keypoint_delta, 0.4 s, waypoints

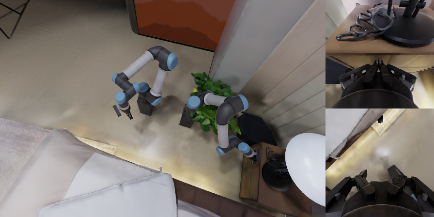R -284 1252 522, 1 100 -1, -53 1 85, 85. L 826 1501 191, 67 71 -23, -32 -1 -95, 1. Camera 1629, 0 91 42, 100 0 0

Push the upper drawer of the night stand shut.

R500500500 L492500503501501504498501496
